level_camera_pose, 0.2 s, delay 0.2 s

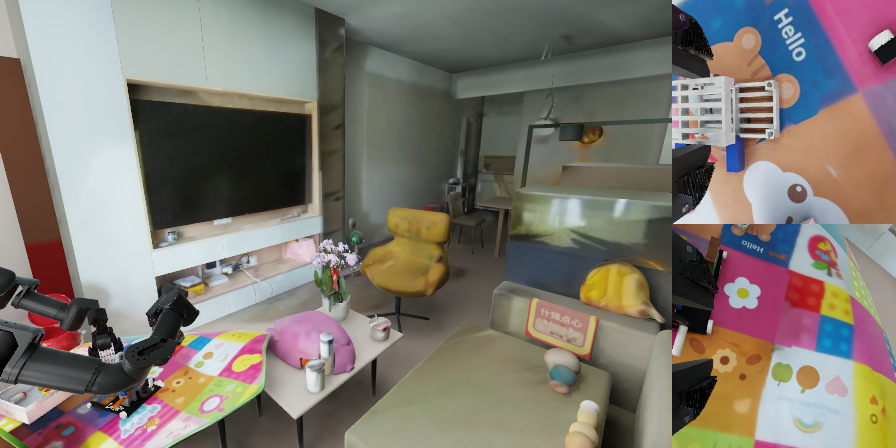R -687 782 1136, -20 86 47, 95 29 -12, 46. L -1080 974 1274, -15 97 19, -76 1 -65, 56. Camera 1021, 0 24 97, 100 0 0
R328696534480586547595529488046 L230744568485597519424501435056

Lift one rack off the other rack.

L218746576488598515424501435014
